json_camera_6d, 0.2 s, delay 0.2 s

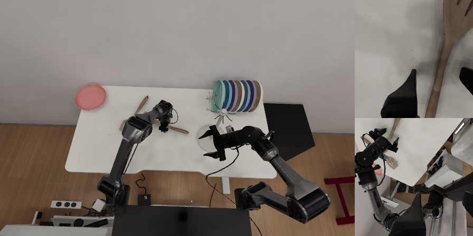R 115 119 853, -68 28 68, 27 95 -11, 65. L -75 48 1235, -4 47 88, 20 -86 47, 70. Camera 1141, 2 -46 -89
{"right": {"position": [0.115, 0.119, 0.853], "rotation": [0.684, -0.110, 0.721, 0.274, 0.955, -0.115], "gripper": 0.065}, "left": {"position": [-0.075, 0.048, 1.235], "rotation": [-0.978, -0.198, 0.063, 0.204, -0.861, 0.466], "gripper": 0.070}}

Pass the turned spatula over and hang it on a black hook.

{"right": {"position": [0.106, 0.112, 0.853], "rotation": [0.675, -0.058, 0.735, 0.239, 0.960, -0.144], "gripper": 0.065}, "left": {"position": [-0.082, 0.046, 1.231], "rotation": [-0.984, -0.170, 0.059, 0.178, -0.874, 0.452], "gripper": 0.070}}
